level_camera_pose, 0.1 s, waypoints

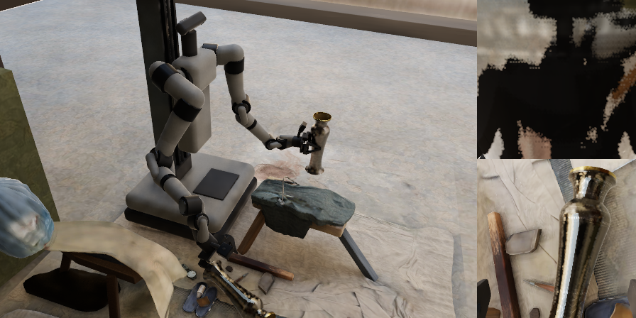R -39 1109 992, 59 80 -6, -56 36 -74, 89. L 404 1123 1771, 96 -2 -27, -27 -2 -96, 75. Base. Camera 1372, 0 56 83, 100 0 0
R490777498559580494444536426089 L601781693596498473473498404075 B500500500

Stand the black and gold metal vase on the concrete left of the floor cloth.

R490777498560580495444537426089 L601782694596498473473498404036
